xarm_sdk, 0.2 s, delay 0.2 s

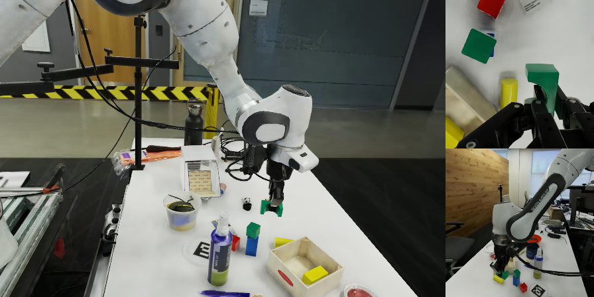R 650 185 115, 2 11 -99, 23 97 11, 17. Camera 354 -507 607, 18 90 -41, 98 -15 9
arm.set_servo_cartesian([650.0, 185.5, 115.4, 173.7, -0.2, 166.8])
arm.set_gripper_position(159)

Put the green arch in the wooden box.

arm.set_servo_cartesian([688.1, 122.3, 114.0, 169.0, 2.9, 187.7])
arm.set_gripper_position(0)
